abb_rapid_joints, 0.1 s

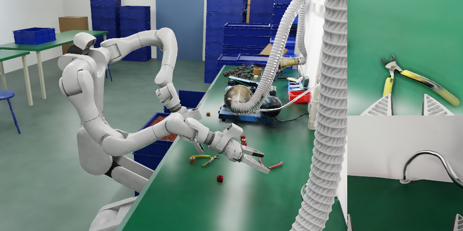R joints -67 0 0 -102 1 -54 1, 518 -219 134, 91 3 -42, 2 -100 -2, 119. L joints -26 23 136 -125 -155 -24 55, 256 40 55, 50 0 -87, 0 -100 0, 36. Base. Camera 279 -1521 805, -10 93 -34, 99 10 0
T_ROB_R: MoveAbsJ [-66.9,0.0,0.1,-101.9,0.9,-54.2,1.1], vmax, fine, tool0;
T_ROB_R: g_MoveTo 118.6;
T_ROB_L: MoveAbsJ [-25.8,22.8,135.6,-125.0,-154.6,-24.0,55.1], vmax, fine, tool0;
T_ROB_L: g_MoveTo 36.4;
Set_base [0.0,0.0,0.0];

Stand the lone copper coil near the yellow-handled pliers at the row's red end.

T_ROB_L: MoveAbsJ [-26.4,20.4,136.0,-126.3,-156.8,-27.0,54.7], vmax, fine, tool0;
T_ROB_L: g_MoveTo 36.9;
Set_base [-0.1,0.0,0.0];
